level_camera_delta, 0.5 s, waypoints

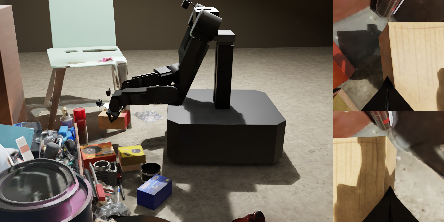R -288 745 2017, -38 90 -21, 7 26 96, 0. L -303 746 1888, -29 90 33, 24 -26 93, 0. Base. Camera 926, 0 34 94, 100 0 0

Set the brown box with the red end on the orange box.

R490490482497498503500 L490493495502500501500 B500500500
